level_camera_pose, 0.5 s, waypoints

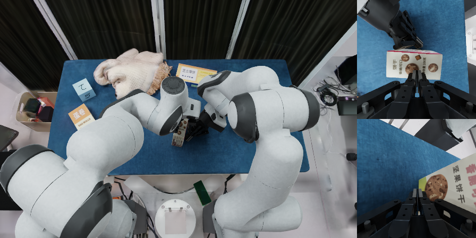R 61 1152 384, -62 61 -49, -75 -65 13, 2. L 6 1007 392, 4 100 1, -15 2 -99, 1. Camera 1177, 1 92 38, 100 -1 0
R515788346438561451425435513002 L501752348504600501485502401001

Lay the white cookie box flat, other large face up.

R524783344439561449425434511000 L503747348500600500486500401041
